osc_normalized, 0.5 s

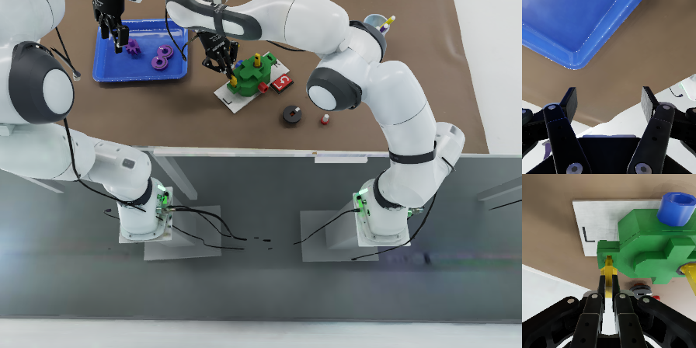R 346 109 114, -37 -34 -87, 67 -74 1, 10. L 392 462 192, -28 31 -91, -74 -67 0, 68. Camera -281 14 1001, 31 -1 -95, 1 -100 1

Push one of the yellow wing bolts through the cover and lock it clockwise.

[0.000, -0.001, -0.068, 0.000, 0.000, 0.000, 1.00, 0.000, 0.000, 0.000, 0.000, 0.000, 0.000, -0.52]
